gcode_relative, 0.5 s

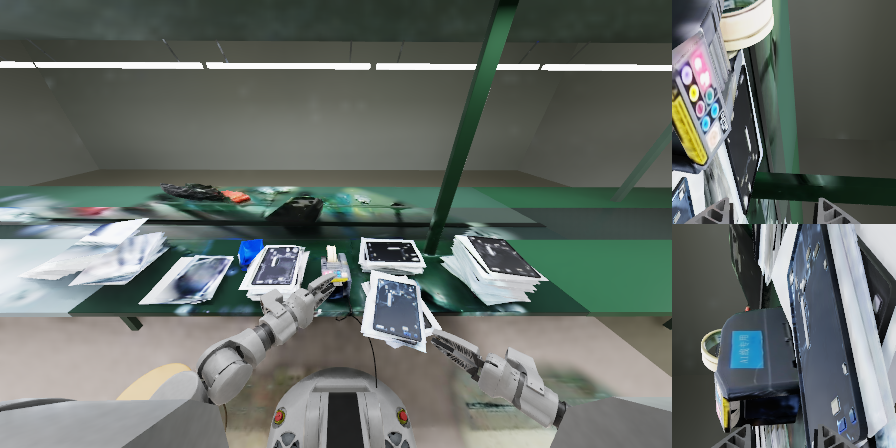R 206 -286 84, 72 67 -16, -12 -10 -99, 29. L 321 38 200, 79 -60 -15, 12 -9 99, 38. Base. Camera -119 25 672, 87 0 -50, 0 -100 0

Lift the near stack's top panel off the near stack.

T1 G91 G1 X-1.7 Y-5.2 Z-11.7 A2.6 B-2.6 C1.3 S29.5
T2 G91 G1 X-8.7 Y-29.4 Z-3.5 A-1.9 B-2.3 C-2.1 S38.8
